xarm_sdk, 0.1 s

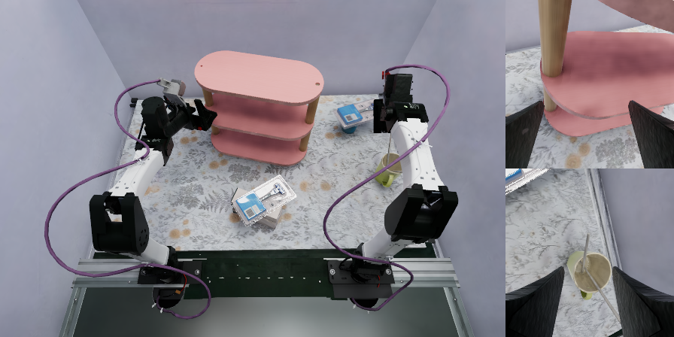R 398 -410 238, 58 -43 -69, -24 -90 36, 51. L 460 198 256, 84 -52 -17, -47 -84 26, 91. Camera -172 16 949, 51 2 -86, 0 -100 -2
right.set_servo_cartesian([398.2, -410.3, 237.8, 152.8, -38.7, 3.1])
right.set_gripper_position(476)
left.set_servo_cartesian([460.0, 197.6, 255.6, 123.1, -72.1, 26.5])
left.set_gripper_position(850)

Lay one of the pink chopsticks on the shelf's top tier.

right.set_servo_cartesian([399.8, -410.4, 236.0, 153.1, -38.9, 3.3])
right.set_gripper_position(450)
